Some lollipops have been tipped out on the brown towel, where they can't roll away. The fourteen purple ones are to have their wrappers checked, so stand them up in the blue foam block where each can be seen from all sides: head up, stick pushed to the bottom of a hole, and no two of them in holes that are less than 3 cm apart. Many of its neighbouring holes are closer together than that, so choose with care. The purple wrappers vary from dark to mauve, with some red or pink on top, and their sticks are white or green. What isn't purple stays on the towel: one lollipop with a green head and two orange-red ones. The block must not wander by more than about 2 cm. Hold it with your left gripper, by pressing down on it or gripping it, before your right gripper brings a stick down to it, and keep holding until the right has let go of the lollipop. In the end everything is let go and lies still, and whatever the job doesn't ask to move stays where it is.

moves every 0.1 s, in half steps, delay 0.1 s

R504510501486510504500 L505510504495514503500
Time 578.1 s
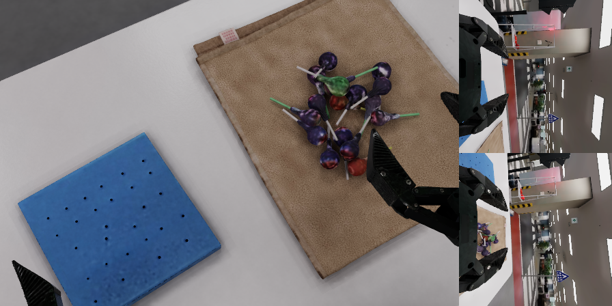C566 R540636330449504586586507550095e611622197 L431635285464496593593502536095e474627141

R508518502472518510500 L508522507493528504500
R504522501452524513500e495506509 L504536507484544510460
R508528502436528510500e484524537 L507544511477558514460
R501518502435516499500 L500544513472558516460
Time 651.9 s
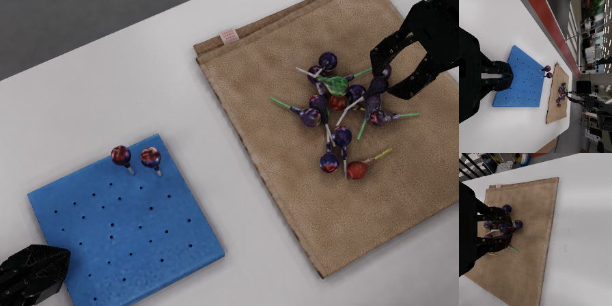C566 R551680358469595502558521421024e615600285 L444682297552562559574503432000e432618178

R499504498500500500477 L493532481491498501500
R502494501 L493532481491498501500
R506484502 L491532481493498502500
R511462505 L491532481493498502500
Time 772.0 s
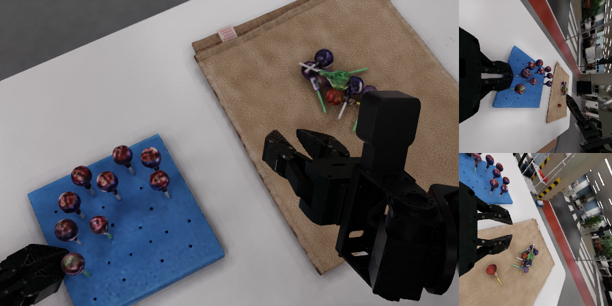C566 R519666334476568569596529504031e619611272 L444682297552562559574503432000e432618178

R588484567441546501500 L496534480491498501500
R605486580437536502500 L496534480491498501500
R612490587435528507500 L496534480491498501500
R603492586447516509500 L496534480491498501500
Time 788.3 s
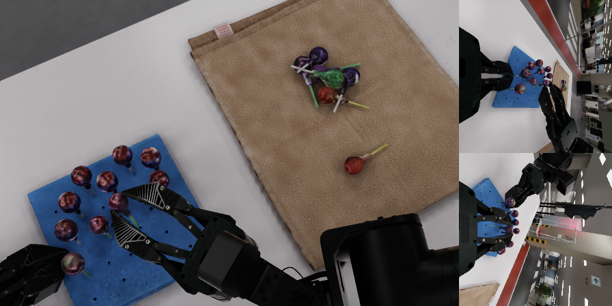C566 R463663307418523552549482585023e597617277 L444682297552562559574503432000e432618178

R499500496 L496532480491498501500
R499500496 L496532480491498501500
R499500496 L495532482491498501500
R499500496 L495532482491498501500
L496532480491498501500
L496534480491498501500
L496534480491498501500
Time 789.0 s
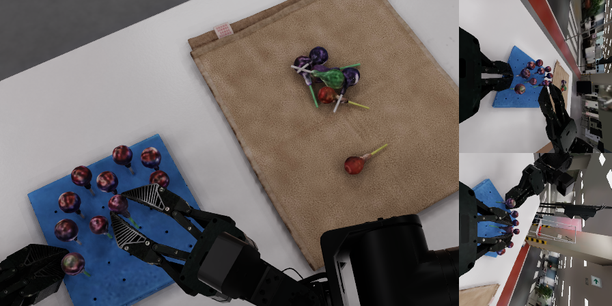C566 R462663306418523552549482586023e597617277 L444682297552562559574503432000e432618178

L496534480491498501500
R501508502 L496534480491498501500
R503514503 L496534480491498501500
R507520504 L496534480491498501500
R504518501 L496534480491498501500
R502512501 L496534480491498501500
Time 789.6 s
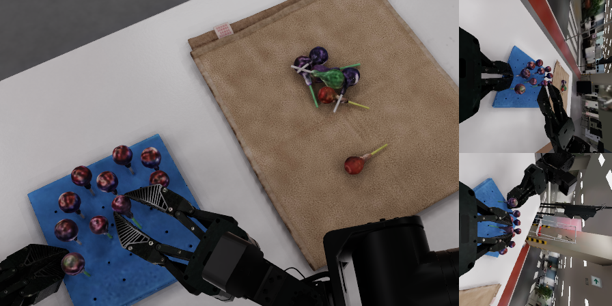C566 R463665307417523552549483586023e597617277 L444682297552562559574503432000e432618178

R500508500 L496534480491498501500
R498506499 L496534480491498501500
R498506499 L496534480491498501500
R498506501 L496534480491498501500
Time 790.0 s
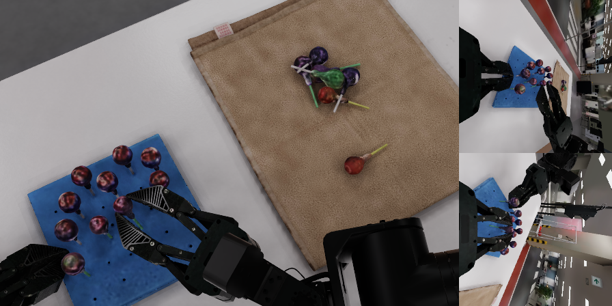C566 R463666307417523552549483586023e597618276 L444682297552562559574503432000e432618178

R498506501 L496534480491498501500
R498506501 L496534480491498501500
R497506503 L496534480491498501500
R497508503 L496534480491498501500
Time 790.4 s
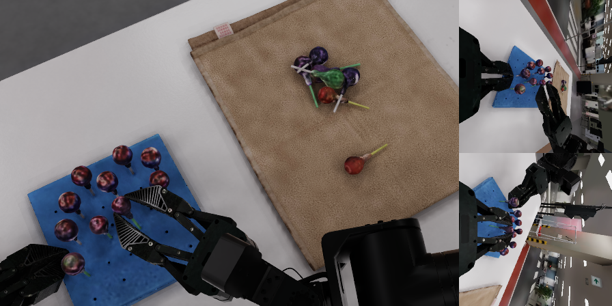C566 R463666307417523552549483586023e596618276 L444682297552562559574503432000e432618178

R498506501 L496534480491498501500
L496534480491498501500
L496534480491498501500
L496534480491498501500
L496534480491498501500
L496534480491498501500
L496534480491498501500
L496534480491498501500
R505502497 L496534480491498501500
R510504495 L496534480491498501500
R511504493 L496534480491498501500
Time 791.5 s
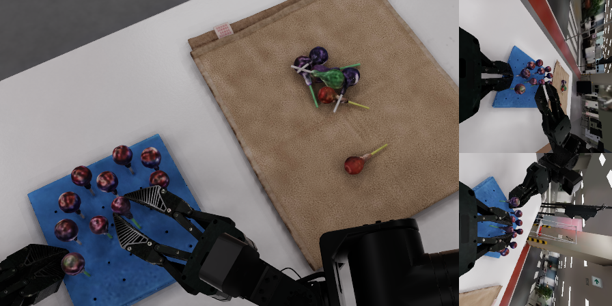C566 R463667307417523552549483586023e596618276 L444682297552562559574503432000e432618178

R513506491 L496534480491498501500
R516508490 L496534480491498501500
R516510490 L496534480491498501500
R516514490 L495532482491498501500
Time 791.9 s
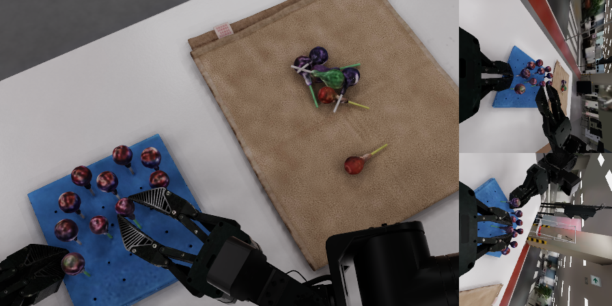C566 R464667307417522552549483585023e597618275 L444682297552562559574503432000e432618178

R516518490 L495532482491498501500
R513522491 L496534480491498501500
R511524493 L496534480493498502500
R508522494 L496534480493498502500
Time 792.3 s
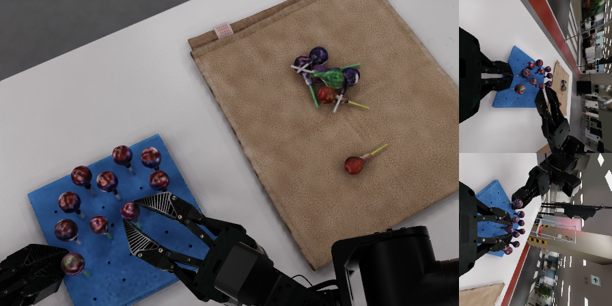C566 R466669306417522552549483585023e598618275 L444682297552562559574503432000e432618178

R506520495 L496534480491496503500
R501514498 L496534480491496503500
R498510501 L496534480491498501500
R495506503 L496534480491498501500
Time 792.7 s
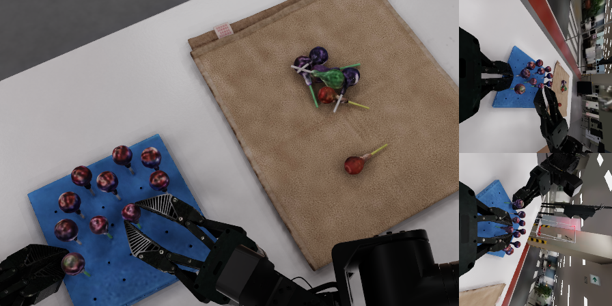C566 R465669306417522552549483585023e598619274 L444682297551562559574503433000e432618178

R495502503 L496534480491498501500
L496532480491498501500
L495532482491498501500
L495532482491498501500
